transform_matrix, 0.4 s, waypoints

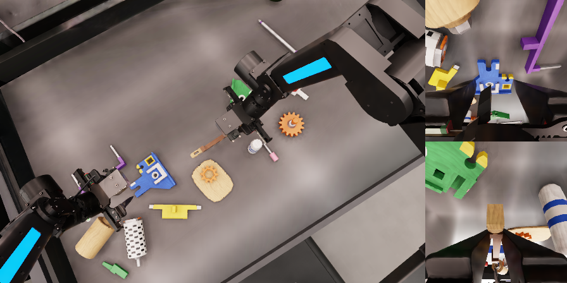R 410 -119 56, 0 53 -85, -100 0 0, 13. L 448 206 63, 5 -51 -86, 100 4 3, 58. Camera 298 22 767, 16 -11 -98, -58 -81 -1
right matrix: 0.001 -1.000 0.004 0.410 -0.851 0.001 0.525 -0.119 -0.525 -0.004 -0.851 0.056; gripper: 0.013
left matrix: -0.020 0.999 0.051 0.448 0.858 0.043 -0.512 0.206 -0.513 0.033 -0.858 0.063; gripper: 0.058

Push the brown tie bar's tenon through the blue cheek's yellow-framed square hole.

right matrix: 0.001 -1.000 0.003 0.410 -0.850 0.001 0.526 -0.119 -0.526 -0.003 -0.850 0.056; gripper: 0.000
left matrix: -0.008 1.000 0.014 0.436 0.838 0.014 -0.546 0.201 -0.546 0.007 -0.838 0.047; gripper: 0.057
